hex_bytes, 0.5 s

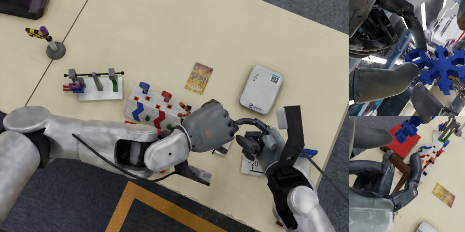R 142 1003 255, -99 -10 12, 9 29 95, 27, tips -49 147 34, -13 176 84, -19 121 31, -40 123 35, -59 115 34. L 97 982 270, 14 68 72, -96 28 -8, 22, tips 45 -120 84, 40 -150 119, 16 -111 61, -1 -116 67, -23 -112 66. Camera 1228, 0 96 28, 100 0 0

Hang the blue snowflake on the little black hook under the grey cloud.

8087FB8EC8008008009918008008008008008008008008008008008008008008008008008008087FE7FEEE8800800800800800800800800800800800800800800800
